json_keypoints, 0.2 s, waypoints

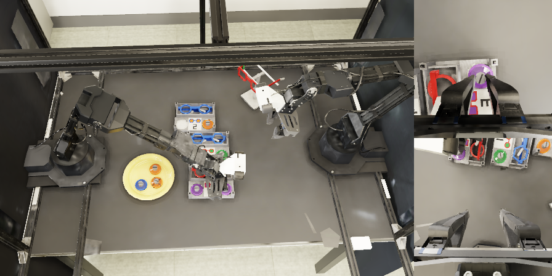R -31 -192 228, -5 35 -94, 99 10 -1, 50. L -133 -51 35, -6 -41 -91, -100 9 2, 16. Camera -628 38 1175, 52 -3 -86, -5 -100 0
{"right": {"points": [-25.7, -233.5, 340.8, -66.2, -195.7, 228.7, 3.9, -188.3, 228.0]}, "left": {"points": [-126.5, -1.2, 144.7, -151.0, -48.8, 35.8, -115.2, -52.2, 35.2]}}

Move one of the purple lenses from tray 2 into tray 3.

{"right": {"points": [-25.8, -233.4, 340.9, -66.6, -195.9, 228.7, 4.4, -188.4, 228.1]}, "left": {"points": [-125.8, -0.9, 142.8, -142.2, -49.2, 33.8, -122.3, -51.0, 33.4]}}
